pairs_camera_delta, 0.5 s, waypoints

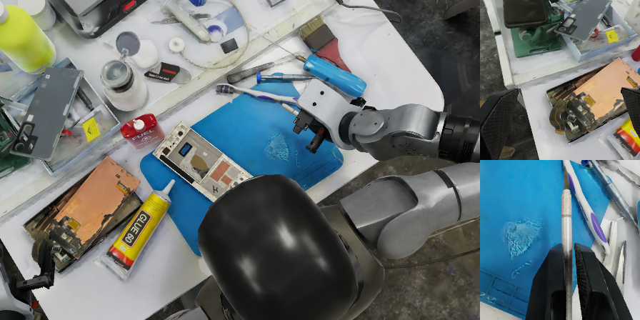R 111 -65 966, -48 -18 86, 56 -82 14, 7. L -313 127 824, -18 -66 72, 97 -24 2, 82. Camera 1007, 0 -19 -98

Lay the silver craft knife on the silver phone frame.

R: position x=-141 y=+45 z=+10 rotation rx=-1.4 ry=-3.8 rz=-25.7 grip=-7 | L: position x=+0 y=+0 z=+0
